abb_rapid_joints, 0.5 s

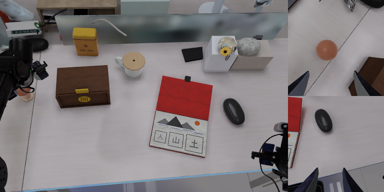R joints -38 55 51 -49 -18 -22, 233 -430 170, 63 -14 -77, -21 -98 0, 39. L joints 1 121 114 -58 -17 -38, 507 338 135, 39 28 -88, 63 -78 3, 73. Camera 30 15 865, 49 -9 -86, -7 -100 7
T_ROB_R: MoveAbsJ [-37.9,55.0,51.2,-48.9,-18.2,-21.5], vmax, fine, tool0;
T_ROB_R: g_MoveTo 39.1;
T_ROB_L: MoveAbsJ [0.6,121.1,113.9,-57.9,-17.2,-38.3], vmax, fine, tool0;
T_ROB_L: g_MoveTo 73.1;

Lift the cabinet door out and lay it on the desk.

T_ROB_R: g_MoveTo 40.2;
T_ROB_L: MoveAbsJ [-9.9,102.1,80.6,-26.0,-25.1,-32.2], vmax, fine, tool0;
T_ROB_L: g_MoveTo 68.1;
